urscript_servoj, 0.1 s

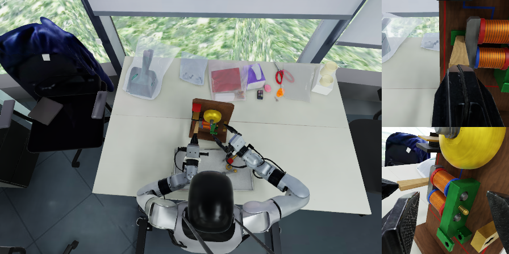R joints -50 -70 60 -19 57 -19 -4, 333 -47 199, 69 73 1, 71 -68 19, 60. L joints -31 36 -49 -34 -39 15 68, 322 54 162, 100 -6 -1, -6 -100 0, 0. Camera -33 51 1038, 41 2 -91, 4 -100 -1
servoj([-0.8693, -1.2152, 1.0513, -0.3342, 0.9959, -0.3340, -0.0680]) # right
rq_move(74) # right
servoj([-0.5387, 0.6266, -0.8637, -0.5890, -0.6763, 0.2616, 1.1858]) # left
rq_move(255) # left

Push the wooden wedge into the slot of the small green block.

rq_move(72) # right
servoj([-0.5479, 0.6312, -0.8543, -0.5867, -0.6961, 0.2547, 1.1569]) # left
